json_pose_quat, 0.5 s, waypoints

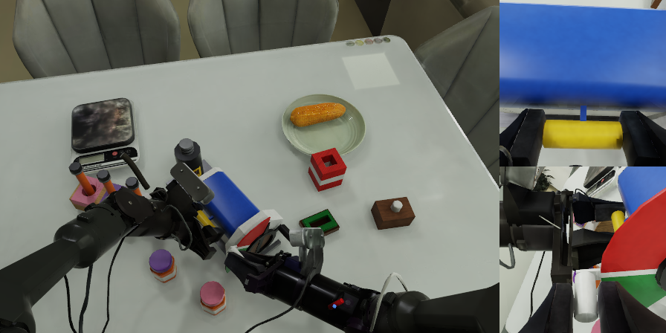R 269 -19 125, 63 73 -27, 31 -55 -77, 15. L 373 30 73, 30 -54 -79, -87 -50 1, 48. Camera 13 7 743, 57 -9 -82, -16 -99 0
{"right": {"position": [0.269, -0.019, 0.125], "rotation": [0.471, -0.796, 0.029, -0.379], "gripper": 0.015}, "left": {"position": [0.373, 0.030, 0.073], "rotation": [0.165, 0.819, -0.472, 0.281], "gripper": 0.048}}

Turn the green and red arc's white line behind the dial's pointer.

{"right": {"position": [0.285, -0.048, 0.149], "rotation": [0.471, -0.795, 0.031, -0.380], "gripper": 0.000}, "left": {"rotation": [0.162, 0.819, -0.475, 0.278], "gripper": 0.036}}
